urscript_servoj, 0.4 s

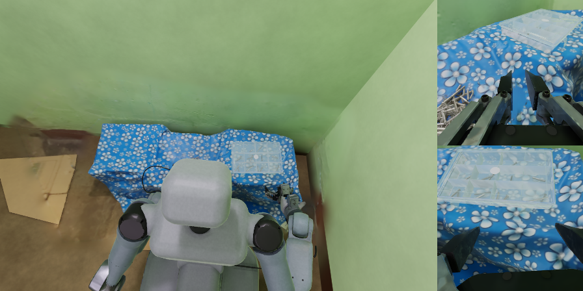R joints -122 69 71 136 28 -29 -29, 300 -335 120, 78 20 -59, 26 -97 2, 101. L joints 103 -68 -27 -125 -4 3 28, 335 47 93, 70 -67 -26, -70 -71 -5, 18. Camera -127 -49 1235, 49 2 -87, 9 -100 3
servoj([-2.1373, 1.1977, 1.2389, 2.3768, 0.4870, -0.5029, -0.4997]) # right
rq_move(0) # right
servoj([1.7898, -1.1953, -0.4676, -2.1755, -0.0654, 0.0496, 0.4959]) # left
rq_move(210) # left

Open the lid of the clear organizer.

servoj([1.6659, -1.2178, -0.3452, -2.0587, -0.0041, -0.0432, 0.5251]) # left
rq_move(255) # left
